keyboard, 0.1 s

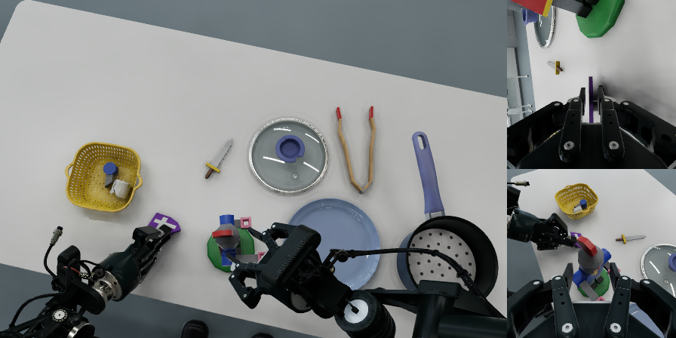R -17 789 98, -58 69 44, 64 4 77, 52. L -179 959 141, 46 63 63, -22 77 -60, 20. Camera 992, 0 96 28, 100 0 0

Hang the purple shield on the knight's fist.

L> a1 x2
